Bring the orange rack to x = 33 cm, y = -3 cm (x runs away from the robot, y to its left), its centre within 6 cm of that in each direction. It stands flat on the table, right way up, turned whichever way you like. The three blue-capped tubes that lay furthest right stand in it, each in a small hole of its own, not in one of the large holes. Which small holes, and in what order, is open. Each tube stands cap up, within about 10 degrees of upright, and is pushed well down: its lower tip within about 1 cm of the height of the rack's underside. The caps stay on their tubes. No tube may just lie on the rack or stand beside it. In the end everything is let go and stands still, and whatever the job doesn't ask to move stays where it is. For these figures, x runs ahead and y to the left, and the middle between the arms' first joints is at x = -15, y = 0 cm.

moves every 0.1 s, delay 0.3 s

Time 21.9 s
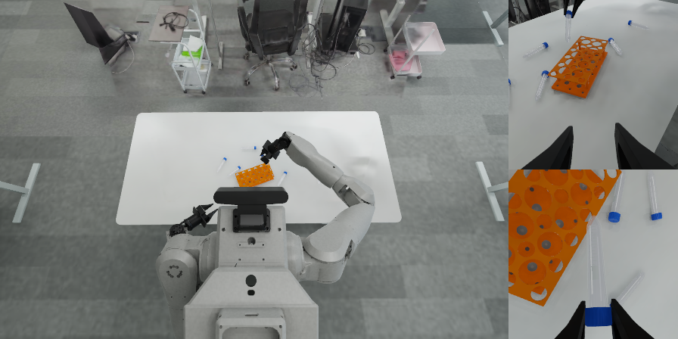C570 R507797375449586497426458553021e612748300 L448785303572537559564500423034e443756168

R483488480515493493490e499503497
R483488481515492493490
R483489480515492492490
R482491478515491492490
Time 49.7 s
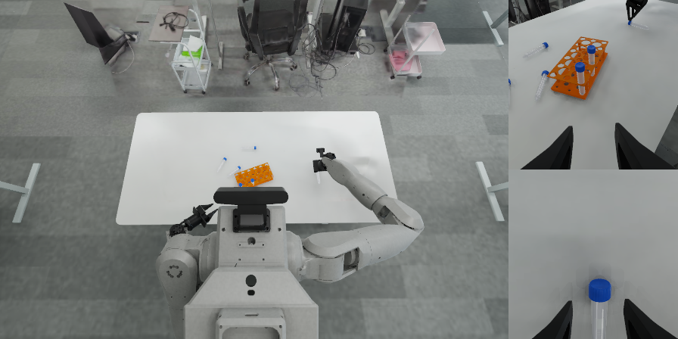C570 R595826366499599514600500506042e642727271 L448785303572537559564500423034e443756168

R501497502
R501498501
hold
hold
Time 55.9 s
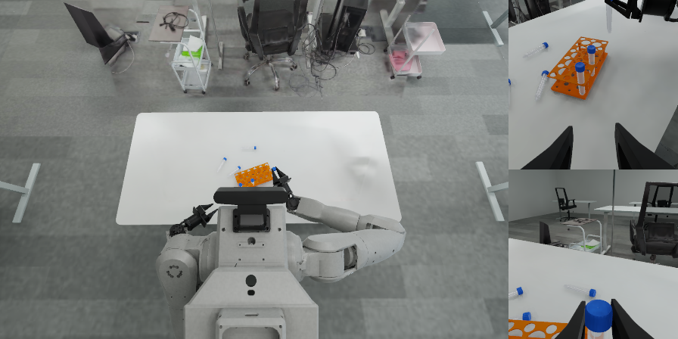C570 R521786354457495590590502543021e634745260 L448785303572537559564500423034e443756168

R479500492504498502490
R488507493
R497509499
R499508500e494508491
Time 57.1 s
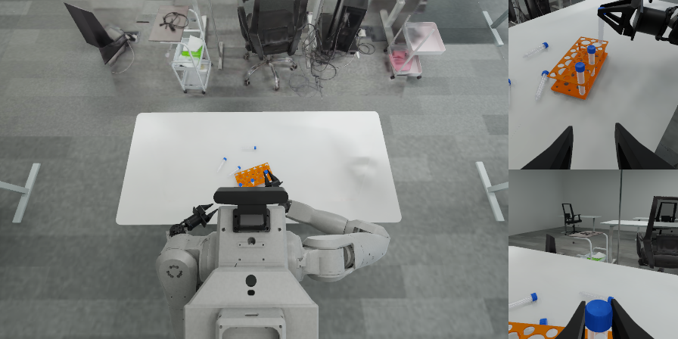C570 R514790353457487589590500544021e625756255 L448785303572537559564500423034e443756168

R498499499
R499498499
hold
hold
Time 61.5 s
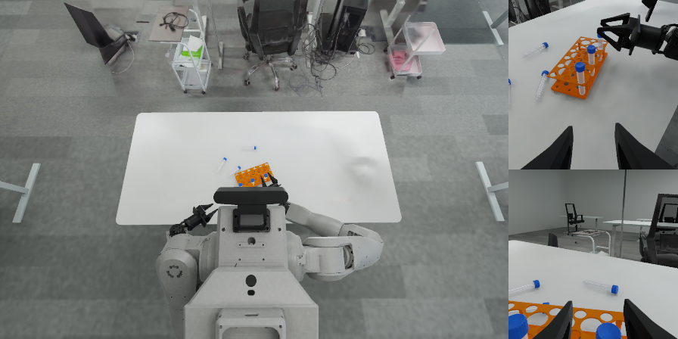C570 R513796351455486588589498545042e622760249 L448785303572537559564500423034e443756168

R512485478
R507494485
R505499495
hold
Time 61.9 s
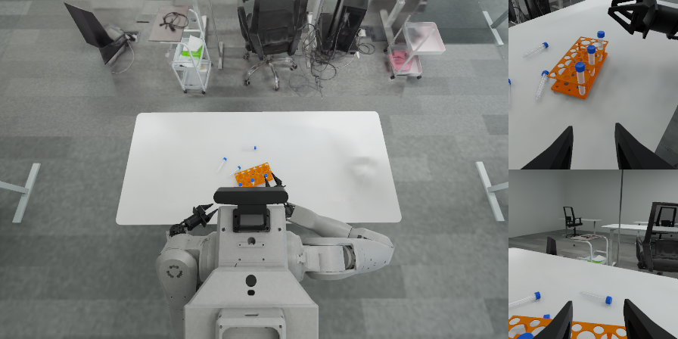C570 R517786344456486588589499545042e628754245 L448785303572537559564500423034e443756168

hold
hold
hold
hold
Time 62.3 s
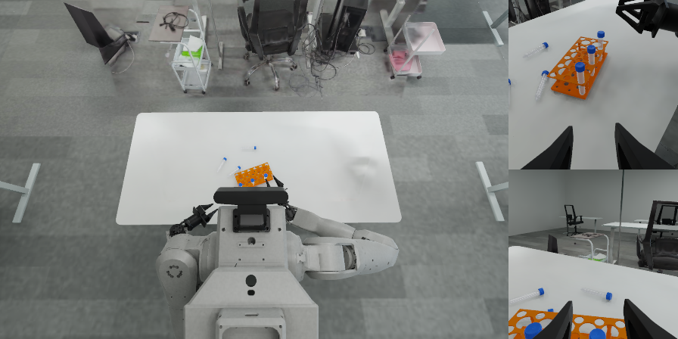C570 R519786343455487589589498545042e630752244 L448785303572537559564500423034e443756168

hold
hold
hold
hold
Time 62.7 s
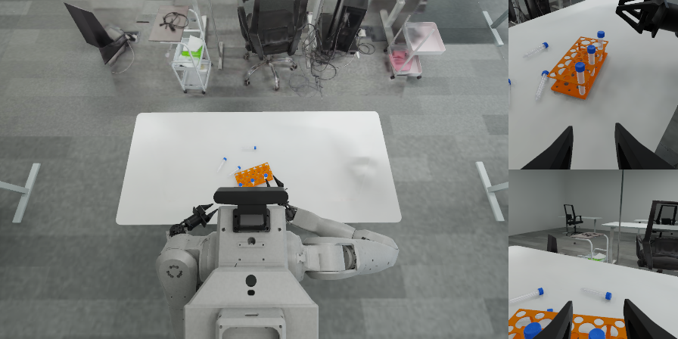C570 R519787343456487589589498545042e630752244 L448785303572537559564500423034e443756168

hold
hold
hold
hold
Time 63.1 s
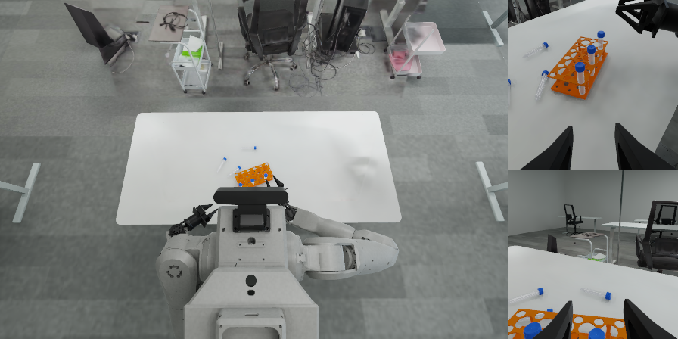C570 R519787343456487589589498545042e630752244 L448785303572537559564500423034e443756168

done
